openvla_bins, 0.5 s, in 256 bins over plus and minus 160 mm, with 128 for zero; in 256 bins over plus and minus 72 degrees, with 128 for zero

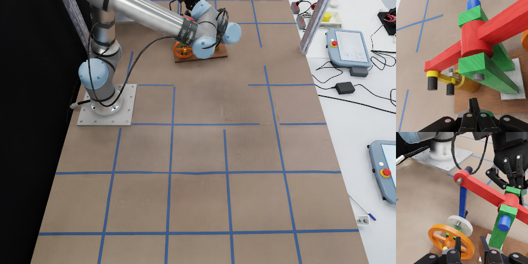R -5 -458 1232, -44 -29 85, 84 -47 28, 26. L 24 -578 1356, 50 76 42, -86 37 36, 0. Camera 1018, 0 -51 -86

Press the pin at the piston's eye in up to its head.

128 128 128 128 128 128 74 147 134 139 128 128 128 0
